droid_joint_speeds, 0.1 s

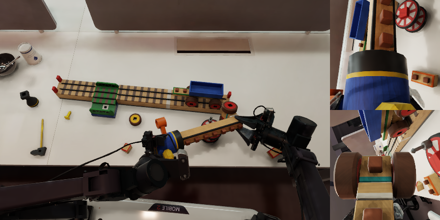R joints -13 74 41 -6 -69 72, 321 -210 188, 48 84 -25, -42 -3 -91, 31. L joints -74 69 64 -37 -39 35, 204 21 242, 73 -38 -57, -66 -17 -73, 64. Camera 15 5 878, 43 4 -90, 8 -100 0

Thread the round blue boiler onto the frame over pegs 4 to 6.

[0.00, 0.00, 0.00, 0.00, 0.00, 0.00, 1.00, 0.00, 0.00, 0.00, 0.00, 0.00, 0.00, 0.73]
